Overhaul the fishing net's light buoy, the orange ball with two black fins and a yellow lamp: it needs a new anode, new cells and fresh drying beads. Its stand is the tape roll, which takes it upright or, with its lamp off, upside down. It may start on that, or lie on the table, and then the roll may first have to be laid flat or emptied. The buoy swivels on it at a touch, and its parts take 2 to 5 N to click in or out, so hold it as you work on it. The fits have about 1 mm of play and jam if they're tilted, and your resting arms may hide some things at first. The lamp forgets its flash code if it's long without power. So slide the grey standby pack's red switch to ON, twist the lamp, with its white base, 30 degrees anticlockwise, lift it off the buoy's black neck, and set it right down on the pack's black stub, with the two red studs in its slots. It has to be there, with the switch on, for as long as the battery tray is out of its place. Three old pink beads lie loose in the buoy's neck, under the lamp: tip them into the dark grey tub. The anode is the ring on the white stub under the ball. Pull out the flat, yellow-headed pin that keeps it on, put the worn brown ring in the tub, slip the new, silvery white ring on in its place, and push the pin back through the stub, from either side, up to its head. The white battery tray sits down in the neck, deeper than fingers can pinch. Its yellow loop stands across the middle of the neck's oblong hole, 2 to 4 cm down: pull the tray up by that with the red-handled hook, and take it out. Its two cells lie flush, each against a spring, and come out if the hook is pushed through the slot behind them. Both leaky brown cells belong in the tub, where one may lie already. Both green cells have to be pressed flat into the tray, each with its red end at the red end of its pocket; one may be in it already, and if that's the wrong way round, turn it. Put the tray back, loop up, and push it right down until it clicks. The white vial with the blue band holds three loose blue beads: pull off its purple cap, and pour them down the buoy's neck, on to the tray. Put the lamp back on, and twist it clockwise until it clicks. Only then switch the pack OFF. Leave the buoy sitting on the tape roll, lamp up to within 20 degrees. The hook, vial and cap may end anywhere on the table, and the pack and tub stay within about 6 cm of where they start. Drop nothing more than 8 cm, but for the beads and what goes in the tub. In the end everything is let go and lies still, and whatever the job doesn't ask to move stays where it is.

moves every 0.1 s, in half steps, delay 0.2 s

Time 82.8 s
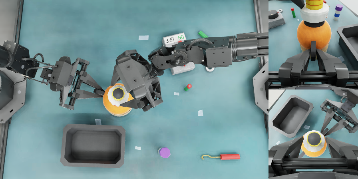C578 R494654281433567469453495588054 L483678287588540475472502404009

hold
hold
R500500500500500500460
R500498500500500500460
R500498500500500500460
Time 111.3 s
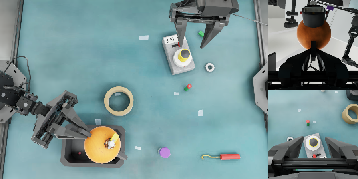C578 R547654317496572431400495501054 L476652255589502454544525586009

L497492495
L497492497
L497492495
L499490496
L499490496
L499490496
L499492496
L497492497
L499490496
L499490496
L499490496
L499490496
L499490496
L499490496
L499490496
L499490496
L499492498
L499492496
L499494496
L499494496
R496498499498512493479 L499472498
R490496497494524484479 L501450498
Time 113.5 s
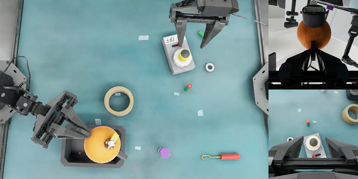C578 R547654317496572431400495501054 L476652255589502455544525586009

R488494497492532479488 L517458526499492498491
R488492499492534477500 L535478552501482498491
R489496501496522486500 L536488548499482498491
R491496502497518489500 L539494551499480496491
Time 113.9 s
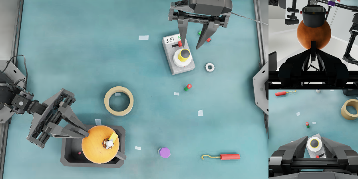C578 R545653316493570429402509519033 L477648258590503457541524588009

R491494502495520488500 L544504557499480496491
R489494501496522486500 L552508572499474496491
R491496503497516491500 L540502554499480496491
R491496503497516491500 L539504553499482496491
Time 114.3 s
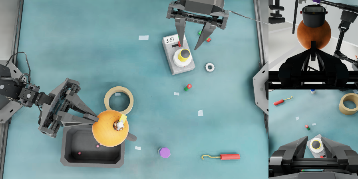C578 R544653316491569429406518530033 L483650268595503469530524592009

R489494503497520489500 L543506559499480496491
R489494503496522486500 L549508575501474496491
R491496502496514493500 L539502553501480496491
R489494503498516493500 L539504553501480496491
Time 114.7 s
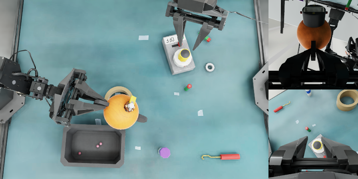C578 R543652316488569428412527540033 L489652278598503480518524595009

R489492503497520491500 L543506561499478496491
R489492503495522488500 L549510575499474496491
R491494502498516493500 L535504558499480496491
R491494502498516491500 L535504556501480496491
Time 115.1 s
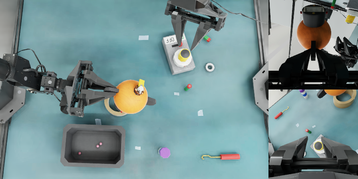C578 R541652315486568428419534548033 L495655287600503493506523597009

R491490502497520489500 L542504562502478494491
R490490499495522488500 L549508575502474494491
R492492500498514493500 L535500556502482494491
R490492499497518489500 L520494531499490496491
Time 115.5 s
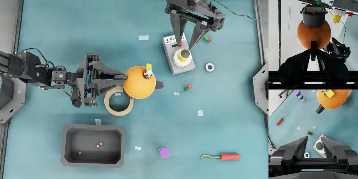C578 R540651316483568429429542557033 L502659298600503506493522597009

R488490499494528484500 L511490512
R485488500493534481500 L507490506
R484488497494534479500 L507488504
R487490496494534479500 L507490504
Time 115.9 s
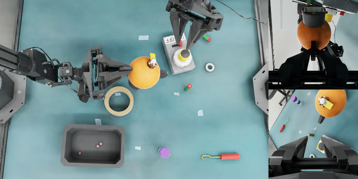C578 R538650316479568430443550565033 L503659300600503509491522597009

R485490494494532479500 L507490504
R485490494492532479500 L507490504
R486492492492532477500 L507490504
R485490494492534477500 L507490504
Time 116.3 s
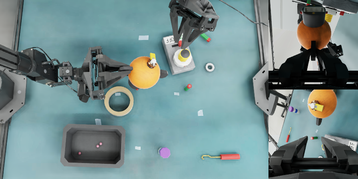C578 R536649316475569432468560573033 L503659300600503509491522597009

R483490493494534479500 L508490502
R483488495494532479500 L507490504
R485490495494532479500 L506492502
R483488495496532480500 L505492504
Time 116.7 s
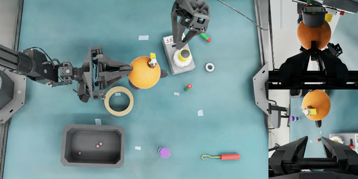C578 R534648316471570435496567574033 L503659300600503509491522597009

R482486497496532480500 L506492502
R482488497496532480500 L506492502
R482486499497532480500 L506492502
R482486499497532480500 L506492502
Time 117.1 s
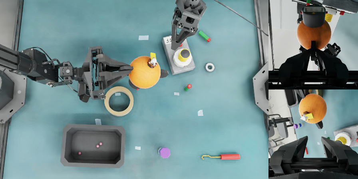C578 R531647315469572438526569568033 L503659300600503509490522597009

R482486499497532480500 L506492502
R481486501497532480500 L506492502
R481484501497532480500 L504494501
R482484499497532480500 L501496502
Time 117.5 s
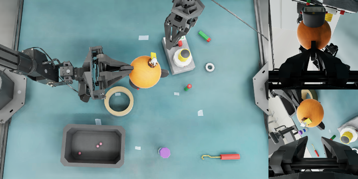C578 R529647315468575442548566558033 L503658300600502509491522597009

R484484499497532480500
R482484499497532482500
R481484501497532480500
R483486501497532480500
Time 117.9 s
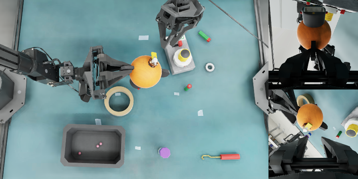C578 R527645315468578446569558542033 L504658300600502509491522597009

R484486499497532480500
R481488501496532480500
R481486501497532480500
R481492501496530478500
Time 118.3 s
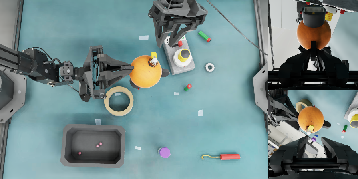C578 R525643315468581451586546520033 L504658301600502509490522597009

R482496499496530478500
R485500500498518485500
R489502501502506494500
R493506502
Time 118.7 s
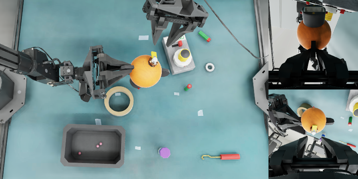C578 R523641314470583453593537505033 L504658301600502509490522597010

R495504503
R493504502
R494504500
R495504503
R494506500
R493506502
R495504503
R494504500
R494504500
R495504503
R495506503
R495504503
R494504500
R495504503
R494506500
R494506500
R495504503
R493506502
R493506502
R493504502
R495504503
R495504503
R492514498
R490524497499500502500
R488532492
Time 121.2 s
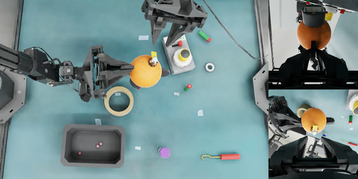C578 R523641314470583454593536504033 L504658301600502509490522597010

R490536491498500501500
R491538489
R491538489498500501500
R493530489
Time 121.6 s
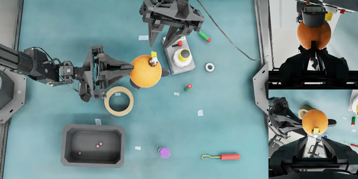C578 R521646313468582453593538503033 L504658301600502509490522597010

R493528494
R494528492499498502500
R496530493
R496530493
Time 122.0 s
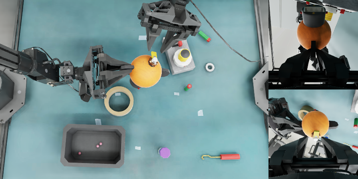C578 R520648312467581453592539502033 L504658301600502509490522597010

R494528492
R494528492500498500500
R495524494
R497520495
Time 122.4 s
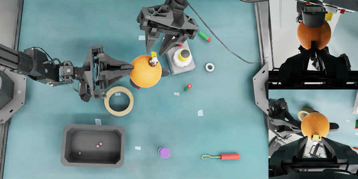C578 R519651311466581452592540502033 L504658301600502509490522597010

R499516498
R499514496
R499514496
R501510498
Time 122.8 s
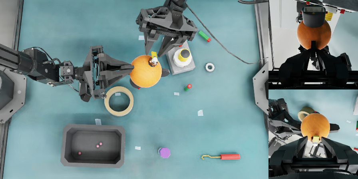C578 R519652311466581452592540502033 L504658301600502509490522597010

R501508498
R501508498
R500508500
R501506498
R501508498
R501508498
R500508500
R498506499
R500506500
R500504500
R501504498
R500504500
R501506498
R500504500
R501504498
hold
R501504498
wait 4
R500502500500500500468
R499500502499500502468
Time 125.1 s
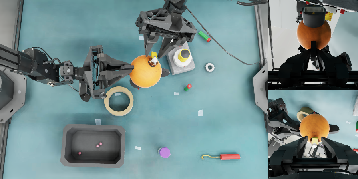C578 R519653310466581452592539502033 L504658301600502509490522597010

R499502502500500500483
R499500502500500500489
R499500502498500499489
R499500502500500500489
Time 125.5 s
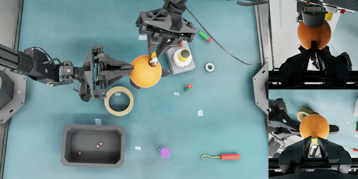C578 R519654310467581451592540504013 L504658301600502509491522597010

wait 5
R499500504500498500490
R498502506498494501490
R498500508498490501490
R495500509498492501490
R495500515
R494502521499498502490
R492502527
